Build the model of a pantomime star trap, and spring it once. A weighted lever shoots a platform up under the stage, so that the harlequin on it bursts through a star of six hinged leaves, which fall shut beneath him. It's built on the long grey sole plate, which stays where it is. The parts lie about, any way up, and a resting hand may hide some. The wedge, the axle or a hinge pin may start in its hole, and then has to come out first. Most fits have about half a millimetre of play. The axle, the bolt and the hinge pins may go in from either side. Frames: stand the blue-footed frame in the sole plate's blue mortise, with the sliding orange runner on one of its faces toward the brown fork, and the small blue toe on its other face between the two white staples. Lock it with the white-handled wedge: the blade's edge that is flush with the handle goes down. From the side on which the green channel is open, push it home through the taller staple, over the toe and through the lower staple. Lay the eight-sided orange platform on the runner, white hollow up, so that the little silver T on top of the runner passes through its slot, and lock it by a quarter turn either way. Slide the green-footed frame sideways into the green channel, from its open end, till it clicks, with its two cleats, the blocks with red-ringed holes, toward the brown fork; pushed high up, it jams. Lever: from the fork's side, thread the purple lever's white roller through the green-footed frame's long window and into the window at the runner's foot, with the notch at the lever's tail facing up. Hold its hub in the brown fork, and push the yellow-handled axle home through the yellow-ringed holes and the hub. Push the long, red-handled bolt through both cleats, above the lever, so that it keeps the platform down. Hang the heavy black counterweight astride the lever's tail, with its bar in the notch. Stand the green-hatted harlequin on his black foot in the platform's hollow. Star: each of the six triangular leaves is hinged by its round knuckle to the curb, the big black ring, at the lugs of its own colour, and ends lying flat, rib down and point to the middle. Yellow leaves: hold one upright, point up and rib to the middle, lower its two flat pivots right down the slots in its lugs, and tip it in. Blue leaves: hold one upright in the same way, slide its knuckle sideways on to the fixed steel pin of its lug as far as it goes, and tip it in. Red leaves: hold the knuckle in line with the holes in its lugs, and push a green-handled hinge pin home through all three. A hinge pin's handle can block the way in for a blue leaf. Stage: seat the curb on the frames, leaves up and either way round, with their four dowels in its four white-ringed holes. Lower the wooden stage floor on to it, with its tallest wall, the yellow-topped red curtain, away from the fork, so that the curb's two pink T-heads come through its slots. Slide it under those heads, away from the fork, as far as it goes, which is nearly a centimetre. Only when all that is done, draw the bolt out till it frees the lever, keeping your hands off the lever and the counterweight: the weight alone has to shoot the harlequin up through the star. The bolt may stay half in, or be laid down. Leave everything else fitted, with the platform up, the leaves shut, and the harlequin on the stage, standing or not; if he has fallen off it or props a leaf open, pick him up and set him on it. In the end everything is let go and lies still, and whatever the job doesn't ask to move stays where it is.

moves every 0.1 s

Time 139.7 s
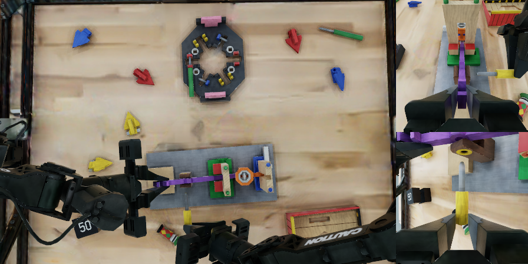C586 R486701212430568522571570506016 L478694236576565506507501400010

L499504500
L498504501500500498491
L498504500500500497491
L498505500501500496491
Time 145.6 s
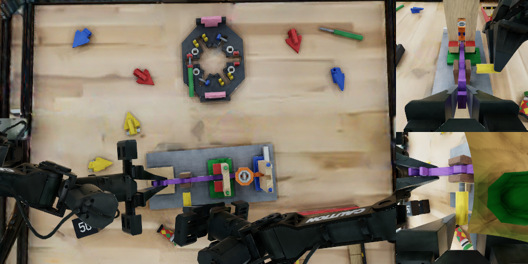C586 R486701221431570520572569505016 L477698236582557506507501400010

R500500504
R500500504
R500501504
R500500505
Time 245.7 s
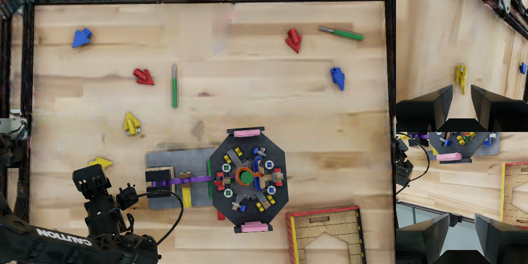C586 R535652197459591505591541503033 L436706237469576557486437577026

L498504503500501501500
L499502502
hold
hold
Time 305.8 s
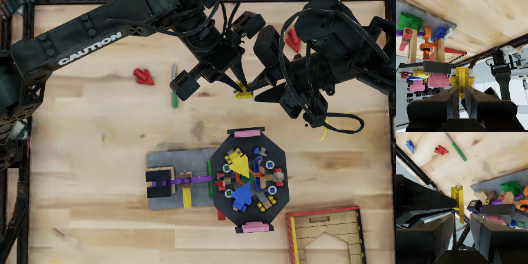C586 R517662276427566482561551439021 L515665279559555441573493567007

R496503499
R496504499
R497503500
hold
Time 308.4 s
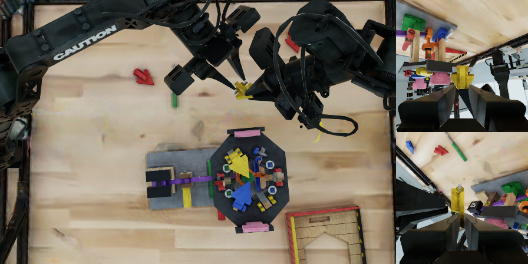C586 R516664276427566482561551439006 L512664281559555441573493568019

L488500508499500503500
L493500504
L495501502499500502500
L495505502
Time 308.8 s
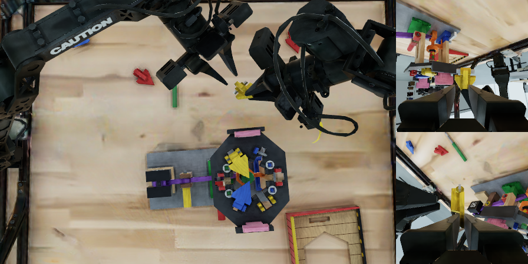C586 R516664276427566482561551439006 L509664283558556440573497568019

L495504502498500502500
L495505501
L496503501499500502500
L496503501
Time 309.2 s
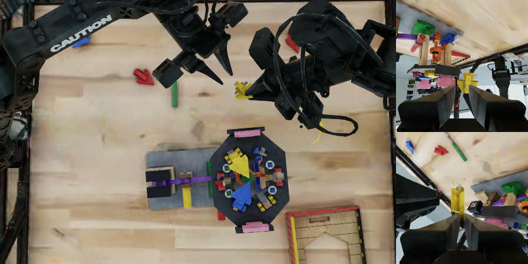C586 R516664276427566482561551439006 L507666284556556439573501568019

L496503501499500502500
L497504502
L499501501
hold
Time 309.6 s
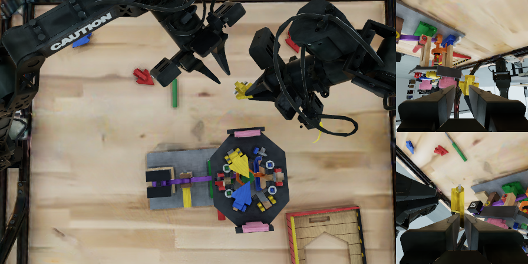C586 R516664276427566482561551439006 L506666284556556439573502568019

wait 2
R500493500
R500487500
R500478499
R501474499
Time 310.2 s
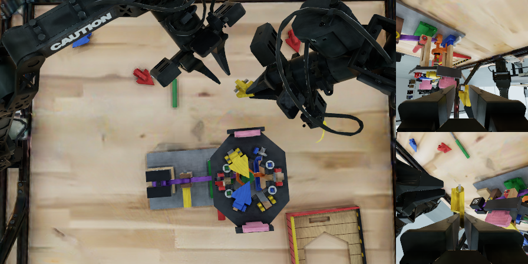C586 R516658276427566482561551439006 L506666284555556439573502568019

R501466500
R501461500
R500465500
R500471500
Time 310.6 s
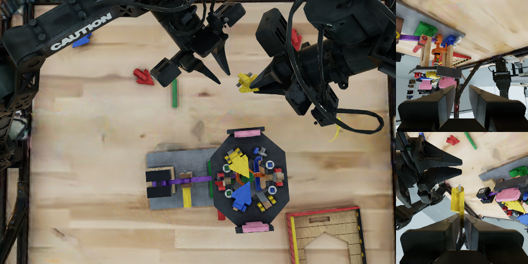C586 R516644276427566483560551439006 L506667284555556439573502568019

R500485500
R500495500
hold
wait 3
R500501497499500499495
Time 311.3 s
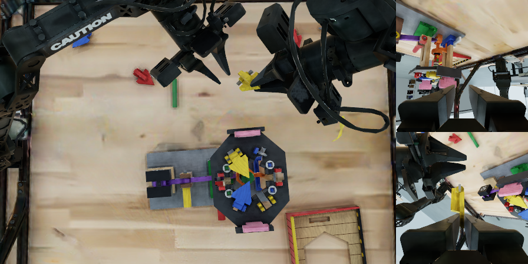C586 R516641276427566482561551439006 L506666284555556439573502568019

R499504489497500498495
R498508479494501497495
R498512469491502496495
R499515461489503495495
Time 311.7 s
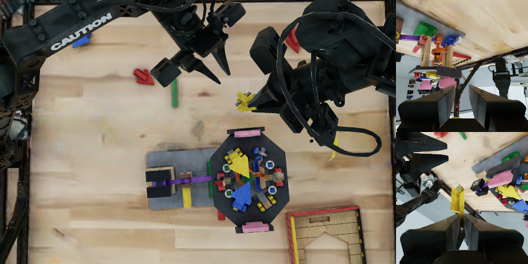C586 R515645266430568478562542433006 L506666284555556439573502568019

R502518456487503494495
R504520452487504493495
R507521450487504492495
R511521450487504492495
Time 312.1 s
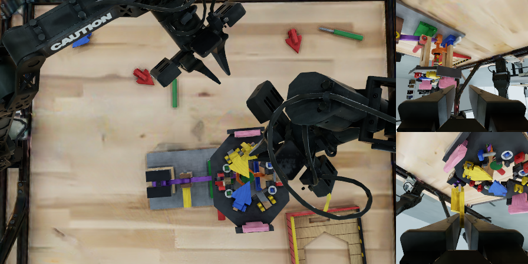C586 R517653247435570469561523424006 L506666284555556439573502568019

R513521454487504492495
R515520457488504492495
R515518462490504492495
R514514469492503494495
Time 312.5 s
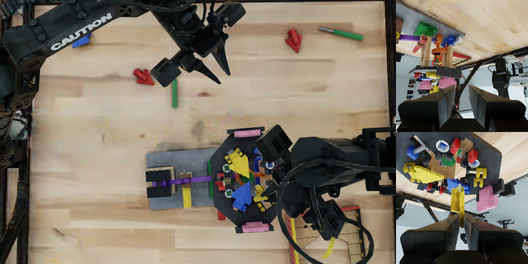C586 R523660230441571462558505419006 L506666284555556439573502568019

R512511478494503495495
R507506488497502497495
R503502495
hold
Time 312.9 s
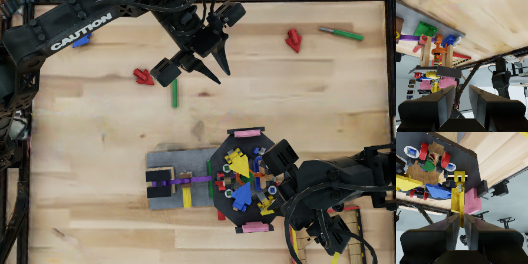C586 R525663225442572461556500417006 L506666284555556439573502568019

hold
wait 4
R500500501499500500495
R500500501
R501503500
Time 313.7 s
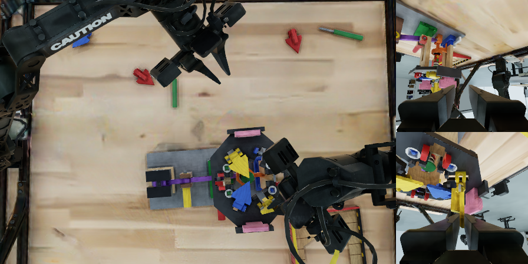C586 R525663226442571461556499417006 L506667284555556439573502568019

R500504500
R500506500
R500505500
R500503500
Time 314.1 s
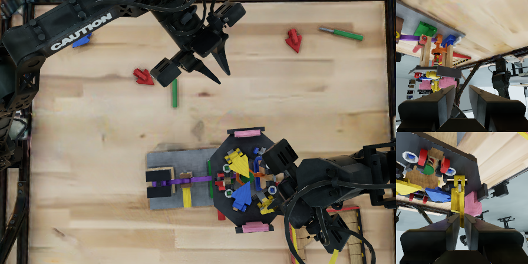C586 R525665225442571460556500417006 L506667284555556439573502568019

R500503500
R500504501
R500506501
R500506500
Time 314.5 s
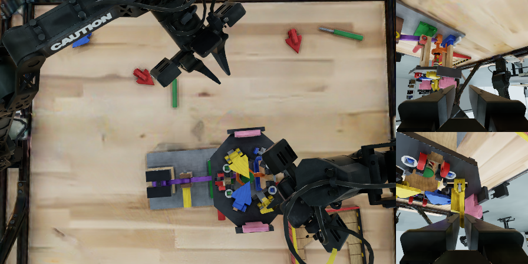C586 R525666225442571460556500417006 L506667284555556439573502568019

R500504500
R500502500
R500501501
R500503501
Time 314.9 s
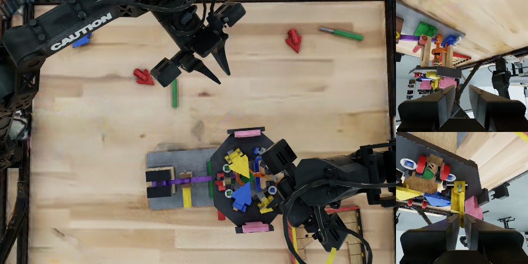C586 R525667225442571461556500417006 L506667284555556439573502568019

R500503501
R500503500
R500503500
R500503500
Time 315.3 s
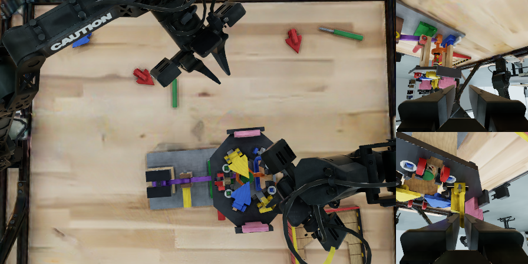C586 R525667225441571460556500417006 L506667284555556439573502568019

R500500500
hold
hold
hold
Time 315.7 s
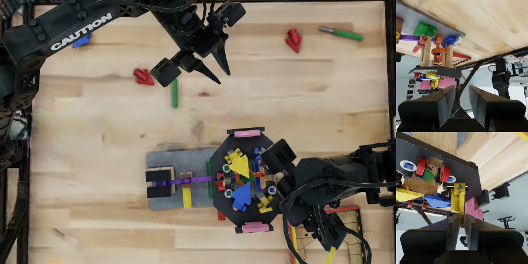C586 R525667225442571460556500417006 L506667284555556439573502568019

hold
R500501500500500500514
R500501500500500500510
R500501500500500500507
hold
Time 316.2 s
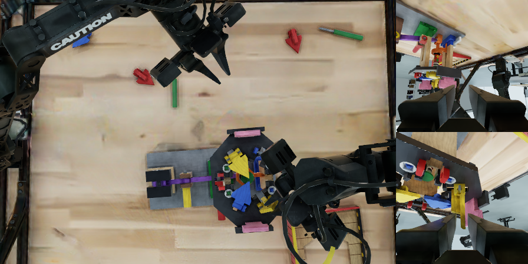C586 R525668225442571460556500417015 L506667284555556439573502568019

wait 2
R499500502500500500506
R498499503500500500506
R497500504
R497499504
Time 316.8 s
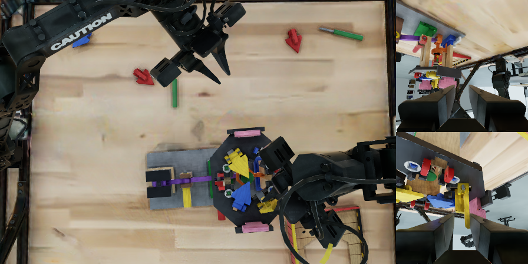C586 R524668227442571460556499417020 L506667284555556439573502568019

R497499504
R497500504
R498500503
R498500503
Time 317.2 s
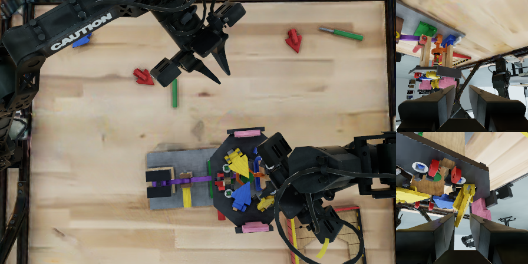C586 R523668228442571460556499417020 L506667284555556439573502568019

R497499503
R497499504
R497500504
R497500503
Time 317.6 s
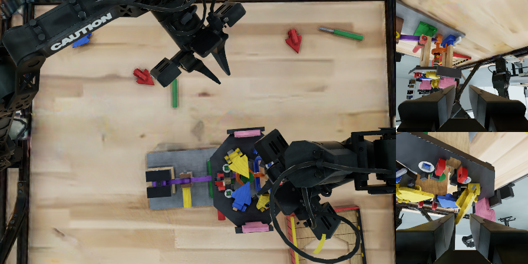C586 R522668230442571460556499417020 L506667284555556439573502568019

R497500503
R498499503
R498499503
R498500503
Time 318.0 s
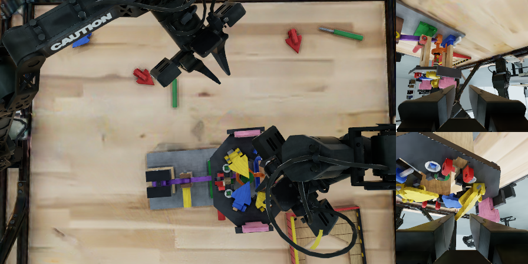C586 R521668231442571460556499417020 L506667284555556439573502568019

R497500503
R497499503
R497499504
R497500504
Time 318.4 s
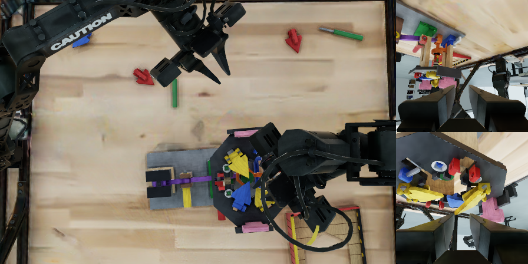C586 R520668232442571460556499417020 L506667284555556439573502568019

R497500504
R497500503
R498499502
hold
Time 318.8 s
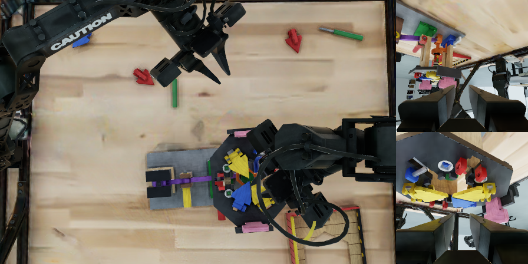C586 R519668234442571460556499417020 L506667284555556439573502568019

hold
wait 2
R503496503
R510486509
R519474516
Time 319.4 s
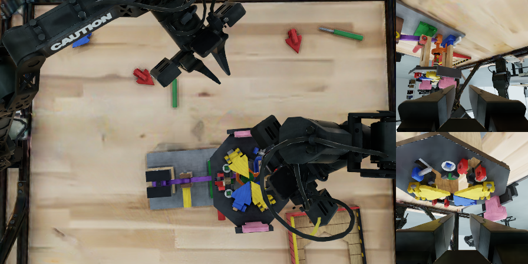C586 R521666235442571460556499417020 L506667284555556439573502568019

R526469518
R527471515
R519480509
R508490504
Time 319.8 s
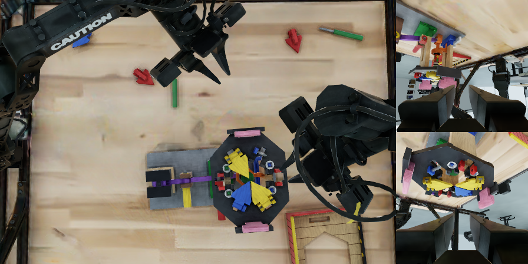C586 R530655241442571460556499417020 L506667284555556439573502568019

R502498501
hold
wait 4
L498503503499498502500
L492511512499493508500
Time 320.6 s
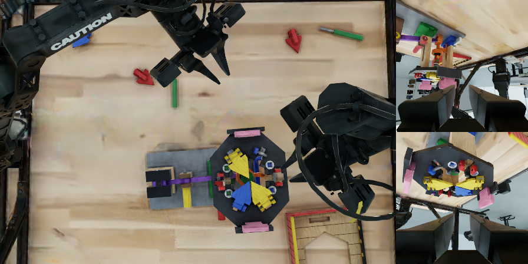C586 R531654241442571460556499417020 L506667284555556439573502568019

L483523523499487516500
L473533534499480523500
L462540541499474529500
L450545545498469534500
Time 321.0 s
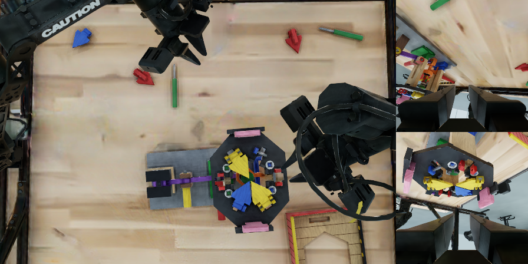C586 R531654241442571460556499417020 L493681298548574454544525586019

L439547545498466536500
L429546542499463537500
L422542538500462537500
L418537531501462536500
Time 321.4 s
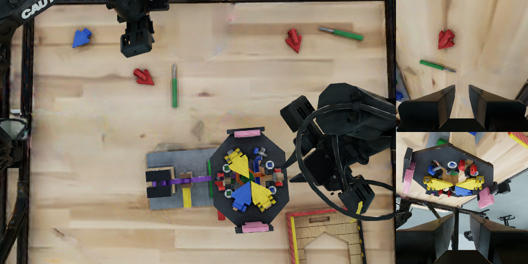C586 R531654241442571460556499417020 L464698314523593472481533593019

L418531524502464534500
L422525516503468531500
L430518510504472527500
L441513505504477523500
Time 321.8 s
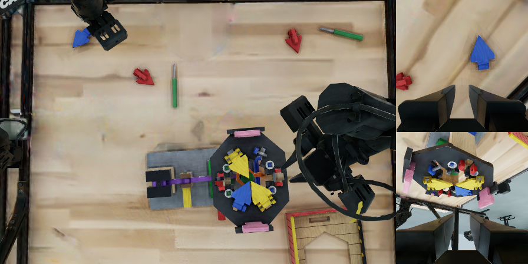C586 R531654241442571460556499417020 L434707320492598480436511576019

L456508503503483517500
L474504501502490510500
L490501500501496504500
hold
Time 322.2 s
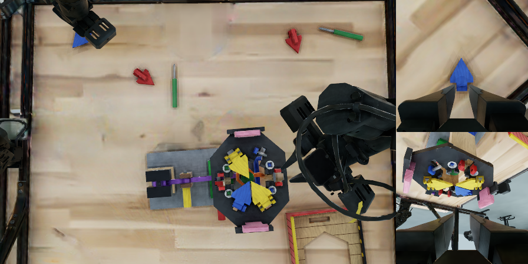C586 R531654241442571460556499417020 L425708321483597481426500567019

hold
hold
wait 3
L500500500500500500537
L499500500500500500537
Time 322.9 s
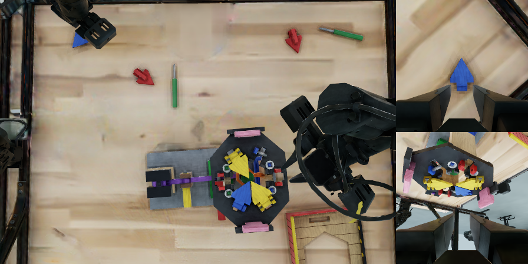C586 R531654241442571460556499417020 L425708321483597481426500567031

L500500500500500500525
L500500501500500500506
hold
hold
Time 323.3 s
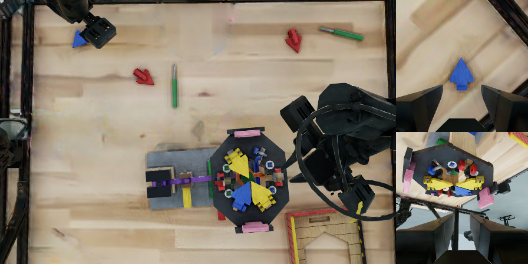C586 R531654241442571460556499417020 L425708321483597481426500567056

hold
L500502499
L499504499
L499505499
L499504500
L500504500
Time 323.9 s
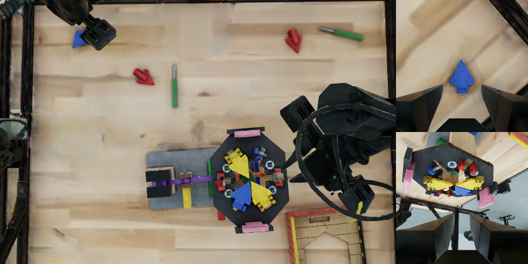C586 R531654241442571460556499417020 L425710320483597481426500567056

L499505500
L499506500
L500504500
L499504499
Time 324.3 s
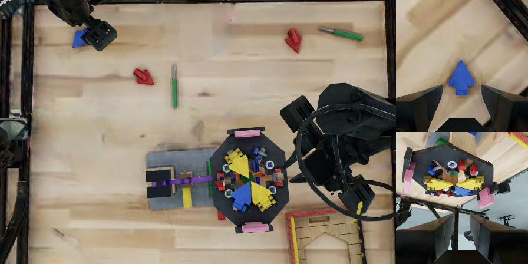C586 R531654241442571460556499417020 L425711320483597481426500567056

L499504499
L500505499
L500503500
L499505499
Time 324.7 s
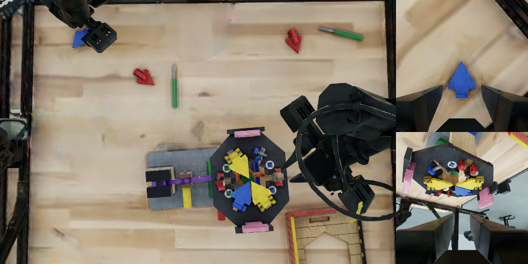C586 R531654241442571460556499417020 L424713320483597481426500567056

L499505499
L499505499
L499503500
L500502500
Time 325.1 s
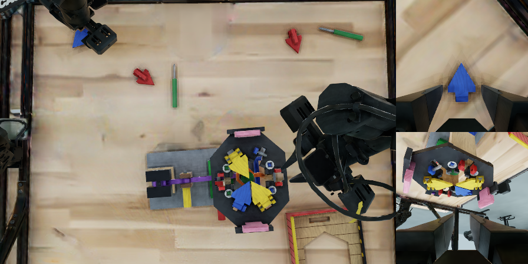C586 R531654241442571460556499417020 L424715320483597481426500567056

hold
L500500500500500500460
L500500500500500500460
L500500500500500500460
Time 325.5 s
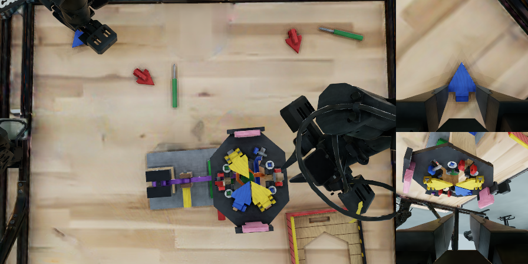C586 R531654241442571460556499417020 L424715320483597481426500567038

L500500500500500500464
L500500500500500500464
L500500500500500500464
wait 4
L500495500
L500489500
